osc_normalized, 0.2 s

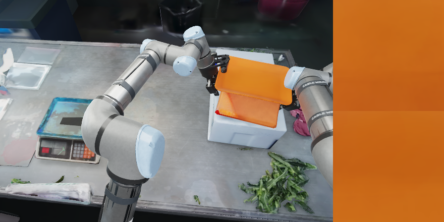R 552 -500 217, 11 42 -90, 96 -29 -1, 53. L 630 -238 218, -14 -44 -89, -96 28 2, 52. Camera 2 -32 956, 56 4 -83, 3 -100 -3

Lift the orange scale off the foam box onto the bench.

[-0.013, 0.013, 0.015, 0.000, 0.000, 0.000, -0.20, -0.012, 0.018, 0.006, 0.000, 0.000, 0.000, -0.20]
